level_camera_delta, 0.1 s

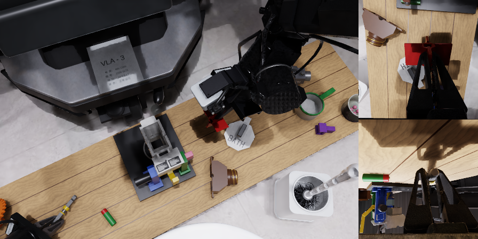R -260 747 50, 35 78 52, -84 1 55, 8. L 76 624 245, -37 89 -25, -49 4 87, 3. Camera 912, 0 94 35, 100 0 0

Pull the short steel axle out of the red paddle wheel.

R498505499500500500492 L500500500500500500497
